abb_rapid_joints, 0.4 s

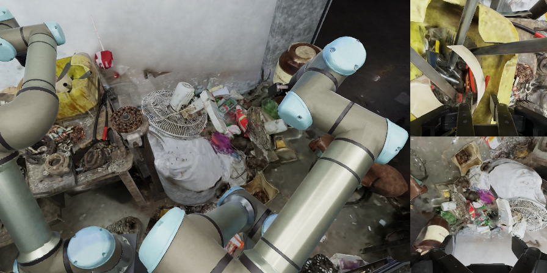R joints 45 -127 110 -95 -70 -40, 375 -338 414, 48 2 -88, 0 100 2, 88. L joints 105 -54 55 -92 -90 -97, 683 602 228, -1 0 -100, -93 -38 1, 30. Camera -161 -45 1002, 56 -3 -83, -6 -100 0
T_ROB_R: MoveAbsJ [44.9,-126.7,110.4,-94.7,-69.6,-40.3], vmax, fine, tool0;
T_ROB_R: g_MoveTo 87.6;
T_ROB_L: MoveAbsJ [104.7,-54.0,55.3,-91.8,-90.1,-96.6], vmax, fine, tool0;
T_ROB_L: g_MoveTo 29.5;

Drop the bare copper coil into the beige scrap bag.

T_ROB_L: MoveAbsJ [105.3,-64.0,67.2,-97.2,-89.4,-72.6], vmax, fine, tool0;
T_ROB_L: g_MoveTo 51.0;
